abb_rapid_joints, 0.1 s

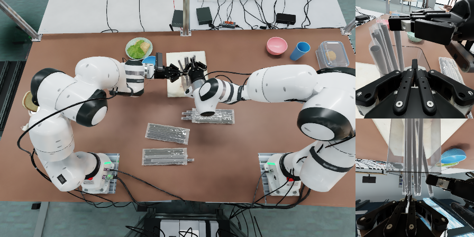R joints 49 22 4 -118 -125 124 -34, 552 -27 248, 97 17 -17, -18 98 -2, 9. L joints -50 31 22 -117 -117 109 134, 504 18 190, 4 -98 -21, -98 -8 17, 0. Camera -54 28 1051, 31 3 -95, 0 -100 -3
T_ROB_R: MoveAbsJ [49.3,22.5,4.5,-117.8,-125.1,123.5,-34.5], vmax, fine, tool0;
T_ROB_R: g_MoveTo 8.9;
T_ROB_L: MoveAbsJ [-49.8,31.0,22.4,-117.1,-116.9,109.2,133.6], vmax, fine, tool0;
T_ROB_L: g_MoveTo 0.0;

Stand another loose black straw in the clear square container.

T_ROB_R: MoveAbsJ [49.9,25.1,4.6,-116.6,-126.2,121.0,-32.4], vmax, fine, tool0;
T_ROB_R: g_MoveTo 0.0;
T_ROB_L: MoveAbsJ [-49.9,31.9,22.4,-117.4,-116.7,109.5,134.0], vmax, fine, tool0;
T_ROB_L: g_MoveTo 0.2;
